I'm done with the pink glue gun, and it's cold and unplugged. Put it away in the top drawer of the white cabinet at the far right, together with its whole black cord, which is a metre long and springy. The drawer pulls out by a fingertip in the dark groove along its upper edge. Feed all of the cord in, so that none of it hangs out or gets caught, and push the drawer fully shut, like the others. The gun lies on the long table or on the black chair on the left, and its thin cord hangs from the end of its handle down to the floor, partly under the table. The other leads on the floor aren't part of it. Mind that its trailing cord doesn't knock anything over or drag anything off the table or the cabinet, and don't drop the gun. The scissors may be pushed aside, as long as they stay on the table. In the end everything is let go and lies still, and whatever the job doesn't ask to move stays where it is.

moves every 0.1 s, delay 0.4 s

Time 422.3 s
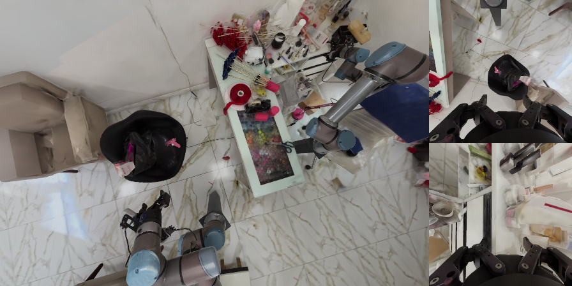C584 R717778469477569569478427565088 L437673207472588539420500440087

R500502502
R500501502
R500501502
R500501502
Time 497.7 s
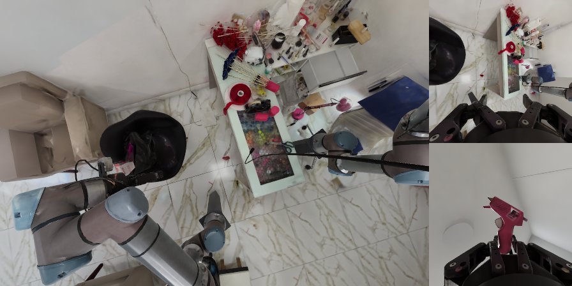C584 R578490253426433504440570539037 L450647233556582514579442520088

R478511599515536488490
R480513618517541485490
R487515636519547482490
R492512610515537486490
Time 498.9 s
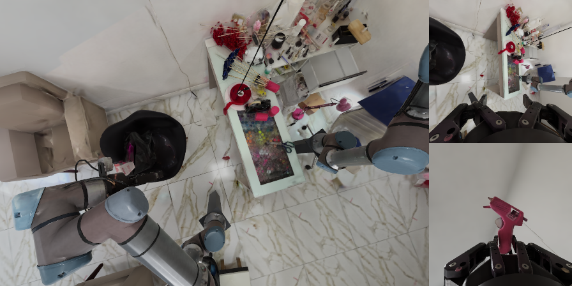C584 R571497319428447545511555583037 L450647233556582514579442520088

R561517616509538476490
R549513588506529481490
R573517608506536475490
R559513583504528480490
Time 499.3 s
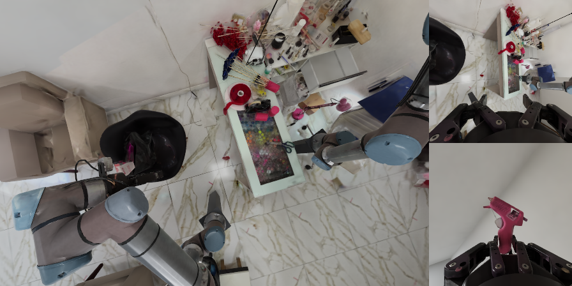C584 R580501349437454563548540578037 L450647233556582514579442520088

R585518602504536474490
R568514577503527480490
R595518593502535474490
R576515571501527480490
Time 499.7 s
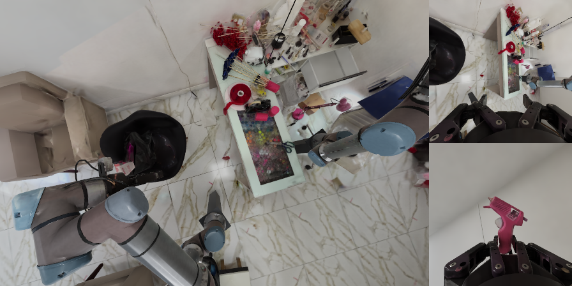C584 R593504373448460576574525563037 L450647233556582514579442520088

R604519584499534473490
R582516564498526479490
R612520573496533474490
R589515554497525480490
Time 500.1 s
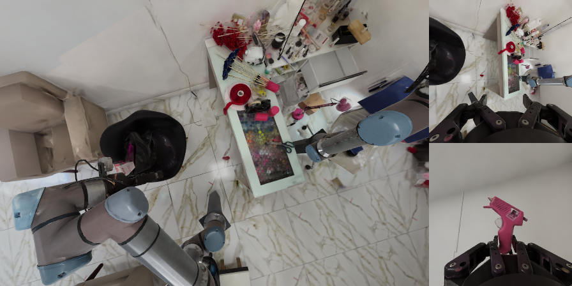C584 R612508394463466586590508542037 L450647233556582514579442520088

R618518560495531475490
R592514544495524481490
R620519547493529476490
R643522545490533472490
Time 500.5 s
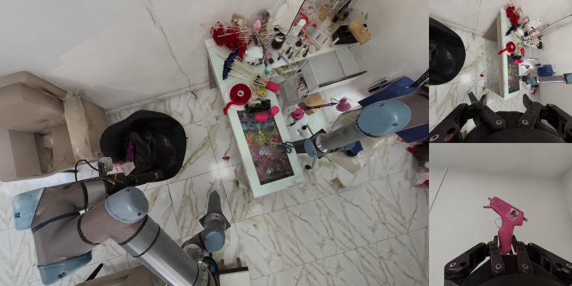C584 R637512413481474595598487516037 L450647233556582514579442520088

R620518535491527477490
R638521530488531475490
R602516519490522482490
R618518513488525480490
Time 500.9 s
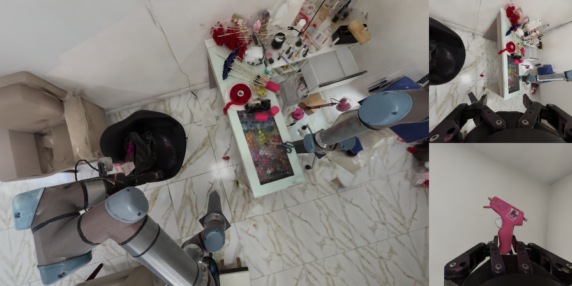C584 R660515423497479598596472497037 L450647233556582514579442520088

R631520506486527478490
R607516503488522482490
R616518497486523482490
R617518490485523482490
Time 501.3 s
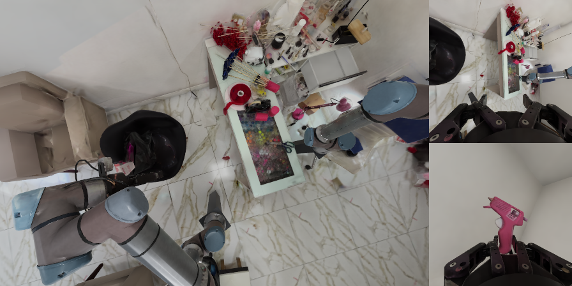C584 R693520431518487597584451477037 L450647233556582514579442520088

R620518485484523483490
R616517480484522484490
R603516478485520486490
R584513480487516489490
